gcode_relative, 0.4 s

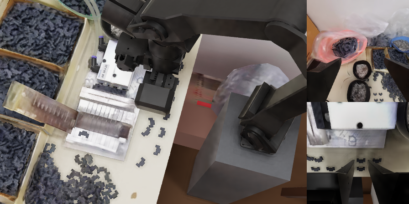R 200 -281 21, 0 0 -100, 0 -100 0, 26. L 358 213 279, 77 -2 -64, -1 -100 2, 86. Camera 143 -2 756, 8 -29 -95, -96 -26 -1

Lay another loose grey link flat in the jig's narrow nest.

T1 G91 G1 X0.3 Y0.1 Z-7.9 A0.0 B0.0 C0.0 S27.0
